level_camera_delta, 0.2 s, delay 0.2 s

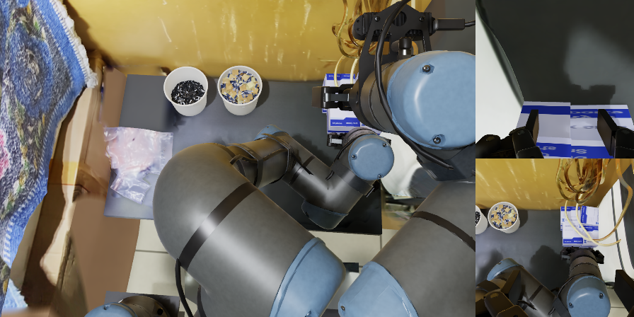R 163 586 290, 3 89 45, 100 -2 -3, 88. L 255 995 383, 14 88 45, -99 9 14, 57. Camera 1028, -3 95 32, 100 3 0

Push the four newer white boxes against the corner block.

L500500506500500500499
